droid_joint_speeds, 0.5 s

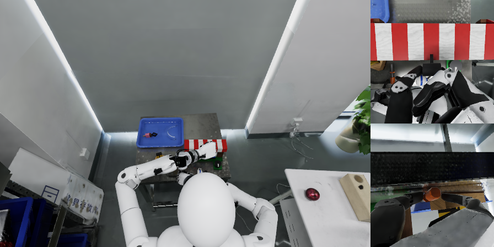R joints -43 -26 59 -105 113 -20 -3, 427 68 10, 74 31 -59, -28 95 14, 25, tips -5 113 211, -5 155 204, -15 117 145, -33 120 143, -51 125 142. L joints -87 23 -71 -102 -54 -16 -35, 492 -74 181, 30 -3 -95, -1 -100 3, 29, tips 86 100 177, 88 159 182, 74 120 126, 90 121 117, 107 125 111. Camera -59 52 1117, 62 -1 -78, -1 -100 0

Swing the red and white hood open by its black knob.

[0.00, 0.00, 0.00, 0.00, 0.00, 0.00, 0.00, 0.69, 0.000, 0.000, 0.000, 0.000, 0.000, 0.000, 0.000, 0.000, 0.000, 0.000, 0.000, 0.000, 0.000, 0.000, 0.000, -0.16, -0.05, 0.02, 0.27, -0.09, -0.13, 0.15, 1.00, 0.000, 0.000, 0.000, 0.000, 0.000, 0.000, 0.000, 0.000, 0.000, 0.000, 0.000, 0.000, 0.000, 0.000, 0.000]
